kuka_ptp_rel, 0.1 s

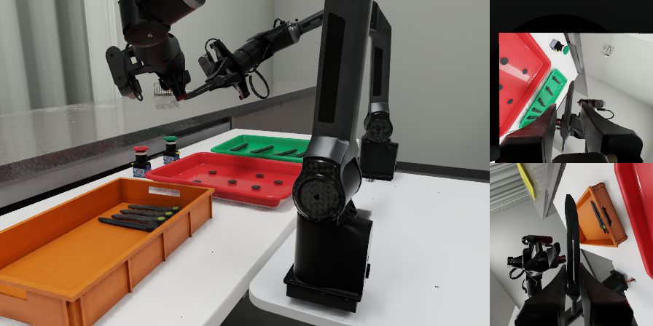R joints 12 98 -67 78 64 7, 328 -25 235, 12 93 -35, -42 -27 -87, 12. L joints -4 92 -62 -73 54 -14, 354 86 247, 35 -81 -48, 52 -26 82, 31. Camera -89 745 293, 39 -88 -27, -91 -41 0

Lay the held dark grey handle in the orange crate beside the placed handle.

R: PTP_REL {A1 0.51, A2 -0.26, A3 0.08, A4 1.27, A5 -0.35, A6 1.49}
R: GRIP(0.0)
L: PTP_REL {A1 -0.28, A2 0.10, A3 0.15, A4 -1.38, A5 0.18, A6 -0.02}
L: GRIP(31.8)
